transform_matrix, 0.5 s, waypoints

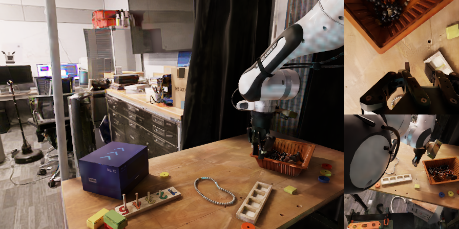R 479 -291 102, 0 2 -100, -88 48 1, 30. Camera 128 478 466, 70 -67 -25, -69 -72 -3
matrix: -0.481 -0.877 -0.002 0.479 -0.877 0.480 0.023 -0.291 -0.019 0.013 -1.000 0.102; gripper: 0.030

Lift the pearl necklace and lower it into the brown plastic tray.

matrix: -0.512 -0.859 -0.006 0.471 -0.859 0.512 -0.002 -0.090 0.004 0.004 -1.000 0.092
